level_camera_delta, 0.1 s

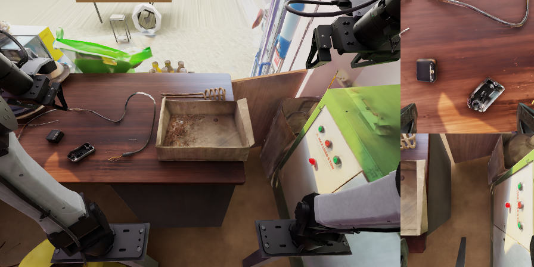R 282 232 377, -3 89 45, 100 1 5, 98. L -415 379 397, 2 96 27, 100 0 -8, 83. Camera 550, 0 78 62, 100 -1 0

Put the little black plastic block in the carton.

L479522502495503501500
